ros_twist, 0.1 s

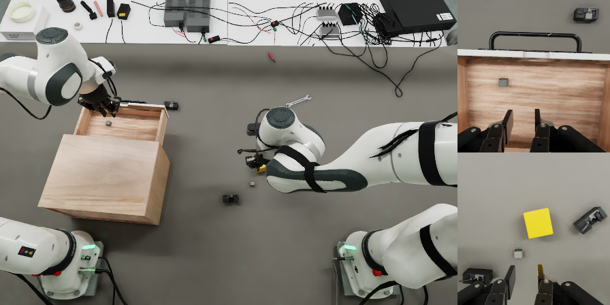R 281 -151 142, -1 0 -100, 11 -99 -1, 31. L 443 395 245, 0 2 -100, -4 -100 -2, 30. Camera -54 -17 1074, 39 -1 -92, 0 -100 1

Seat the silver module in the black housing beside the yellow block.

right_twist: {linear: {x: -0.044, y: 0.050, z: -0.081}, angular: {x: 0.00, y: 0.00, z: 0.00}}
right_gripper: {position: 0.032}
left_twist: {linear: {x: 0.037, y: 0.105, z: -0.065}, angular: {x: 0.02, y: 0.00, z: -0.03}}
left_gripper: {position: 0.031}
